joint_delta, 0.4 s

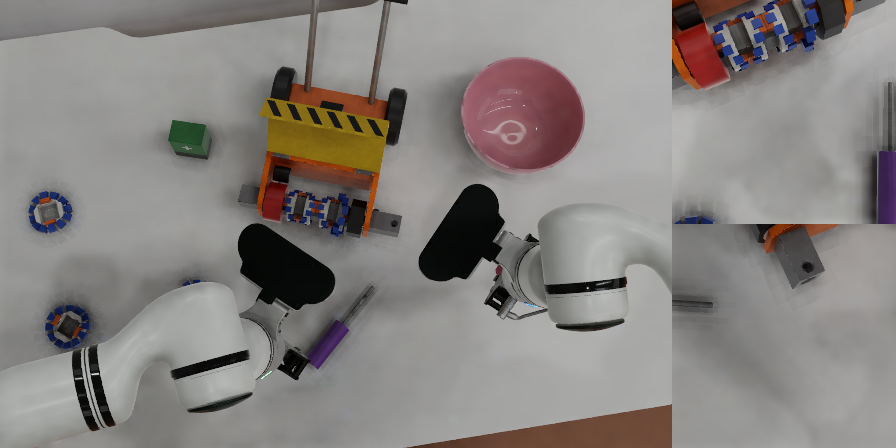R joints 56 78 -162 -104 52 65 41, 296 -211 79, 18 -7 -98, 73 -66 19, 13. L joints -51 -104 146 95 -46 -77 -40, 260 59 64, 12 -10 -99, -69 -72 -1, 36. Camera 152 9 975, 25 -4 -97, -15 -99 0

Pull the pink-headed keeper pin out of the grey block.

R525569506596592613347487 L500500500500500500500499
